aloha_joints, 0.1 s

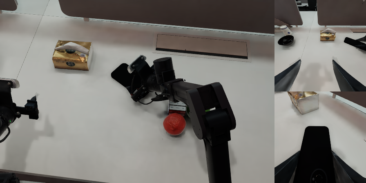R joints 26 125 78 8 -24 -20, 473 -8 12, 44 65 -61, 83 -56 0, 83. L joints 7 33 27 -22 6 4, 267 322 166, 88 1 -48, 0 -100 0, 88. Camera -180 -91 960, 54 6 -84, 12 -99 0
[0.125, 0.568, 0.472, -0.376, 0.108, 0.073, 1.00, 0.453, 2.189, 1.357, 0.135, -0.416, -0.356, 0.95]

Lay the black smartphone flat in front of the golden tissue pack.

[0.125, 0.568, 0.472, -0.376, 0.108, 0.073, 1.00, 0.455, 2.155, 1.374, 0.084, -0.417, -0.358, 0.48]
